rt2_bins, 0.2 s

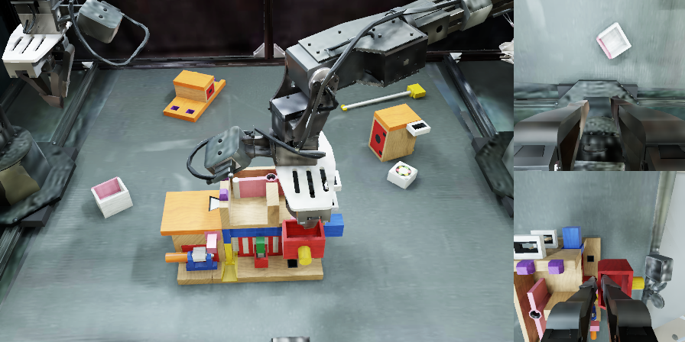R -191 -40 141, 0 -1 -100, -100 -3 0, 3. L -5 318 211, 0 0 -100, -100 0 0, 20. Camera -562 8 586, 72 3 -70, 1 -100 -3

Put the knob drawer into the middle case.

0 129 130 127 126 128 128 255 128 128 128 128 128 128 172
